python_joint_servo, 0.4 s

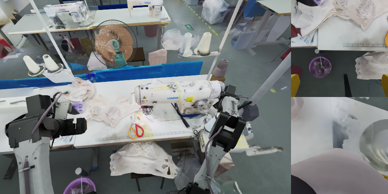R joints -34 136 115 -48 12 34, 436 -559 61, 18 -37 -91, -93 -35 -4, 71. L joints 14 76 99 -83 6 12, 271 282 324, 50 3 -87, 3 -100 -2, 94. Camera -52 -22 871, 64 -4 -77, -8 -100 -2
right.servo_j([-0.586, 2.367, 2.005, -0.843, 0.216, 0.595])
right.gripper.move(0.071)
left.servo_j([0.237, 1.327, 1.720, -1.457, 0.096, 0.203])
left.gripper.move(0.094)

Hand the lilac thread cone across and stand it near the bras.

right.servo_j([-0.586, 2.325, 2.012, -0.836, 0.216, 0.600])
right.gripper.move(0.070)
